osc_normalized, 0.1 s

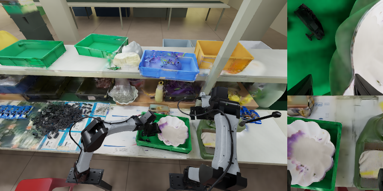R 276 -353 302, 46 2 -89, 2 -100 -1, 98. L 271 -133 63, 8 -61 -79, 9 -78 61, 49. Camera -121 -59 880, 68 4 -74, 5 -100 0

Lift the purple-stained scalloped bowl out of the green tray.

[0.000, 0.000, 0.000, 0.000, 0.000, 0.000, -1.00, 0.000, 0.000, 0.000, 0.000, 0.000, 0.000, 0.02]
